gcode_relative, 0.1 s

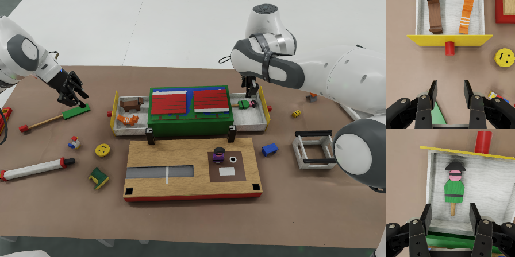R 688 -195 113, 4 -4 -100, -98 -20 -3, 54. L 597 421 129, 3 -37 -93, -100 -8 0, 45. Camera -2 -10 827, 57 2 -82, 4 -100 0

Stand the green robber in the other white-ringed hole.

T1 G91 G1 X-0.2 Y0.2 Z-3.3 A0.0 B0.0 C0.0 S53.7
T2 G91 G1 X0.0 Y0.0 Z0.0 A0.0 B0.0 C0.0 S44.0
